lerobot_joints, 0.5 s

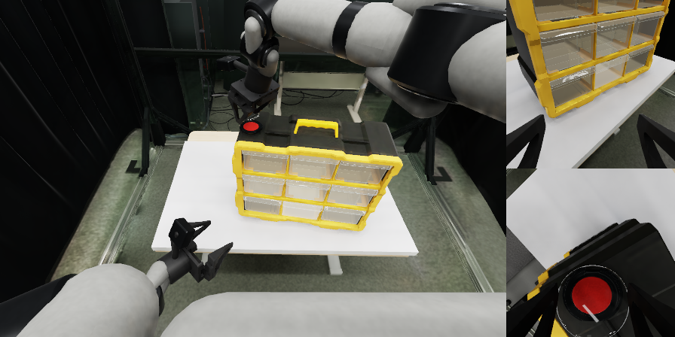R joints -79 -7 -59 -44 52 68 -26, 596 71 350, 16 24 -96, 76 -65 -3, 58. L joints 37 83 -12 -131 32 -30 -4, 356 140 180, 70 -70 -17, -71 -71 1, 78. Torso joints 627. Camera 64 58 704, 70 0 -72, 0 -100 0
{"right_j1.pos": -78.6, "right_j2.pos": -6.7, "right_j3.pos": -59.4, "right_j4.pos": -44.2, "right_j5.pos": 52.1, "right_j6.pos": 68.4, "right_j7.pos": -25.8, "right_grip.pos": 64, "left_j1.pos": 36.9, "left_j2.pos": 83.2, "left_j3.pos": -12.0, "left_j4.pos": -131.1, "left_j5.pos": 31.8, "left_j6.pos": -29.9, "left_j7.pos": -4.3, "left_grip.pos": 86, "t1.pos": 627.3}

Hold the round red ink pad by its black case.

{"right_j1.pos": -79.5, "right_j2.pos": -5.8, "right_j3.pos": -59.4, "right_j4.pos": -45.3, "right_j5.pos": 53.2, "right_j6.pos": 69.0, "right_j7.pos": -25.6, "right_grip.pos": 84, "left_j1.pos": 36.9, "left_j2.pos": 83.2, "left_j3.pos": -12.0, "left_j4.pos": -131.1, "left_j5.pos": 31.8, "left_j6.pos": -29.9, "left_j7.pos": -4.3, "left_grip.pos": 88, "t1.pos": 627.3}
